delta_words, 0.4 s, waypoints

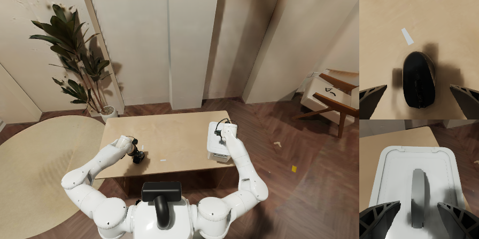R 333 957 689, 15 82 55, 98 -4 -21, 58. L -312 1122 615, 12 96 26, 91 0 -41, 85. Camera 1206, 1 76 65, 100 -2 0

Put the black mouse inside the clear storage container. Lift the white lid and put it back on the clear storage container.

R right 12 down 49 away 33 tipnear 5 tipleft 1 close 8 L right 6 down 63 away 10 tipnear 3 cw 4 tipleft 1
